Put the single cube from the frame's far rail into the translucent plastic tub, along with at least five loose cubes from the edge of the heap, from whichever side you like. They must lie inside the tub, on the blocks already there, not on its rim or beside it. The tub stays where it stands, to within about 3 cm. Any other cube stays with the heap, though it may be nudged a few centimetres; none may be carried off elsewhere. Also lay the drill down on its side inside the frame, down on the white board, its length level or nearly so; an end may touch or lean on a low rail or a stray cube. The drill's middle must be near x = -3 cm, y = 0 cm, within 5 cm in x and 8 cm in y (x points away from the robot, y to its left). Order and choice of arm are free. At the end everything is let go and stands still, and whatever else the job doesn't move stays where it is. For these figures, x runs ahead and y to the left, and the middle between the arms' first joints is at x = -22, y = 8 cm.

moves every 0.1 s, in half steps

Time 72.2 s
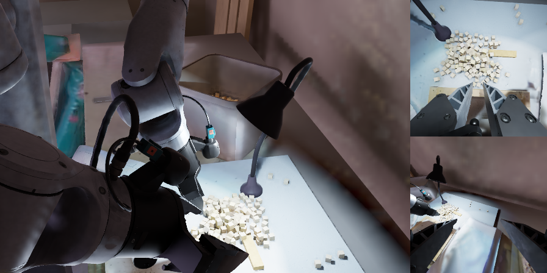C531 R505595356567557548558501418082e385566336 L497653429529595507526499404018e482556498

L480546442501486508500e503554440
L490520472499494504500e500524472
L497504491
hold
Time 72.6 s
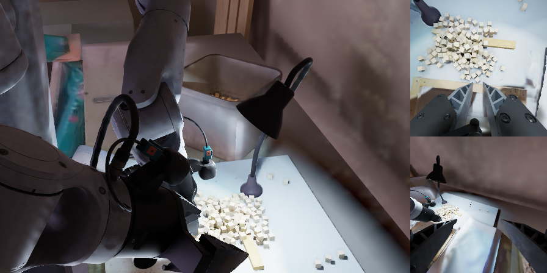C531 R505595356567557548558501418082e385566336 L495657424526596508530500405018e482562491

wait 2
L502504500
L504506501500502500500
L504508503500504500500
L501510504
L501510504502502500500
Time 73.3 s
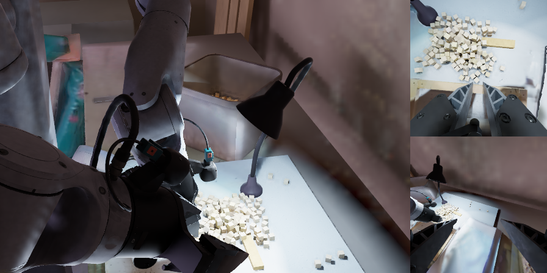C531 R505595356567557548558501418082e385566336 L495658424526596507528500404018e482563491

L503508505502504500500
L504508503e497514506
L502508502e497514508
L500510502500502500500
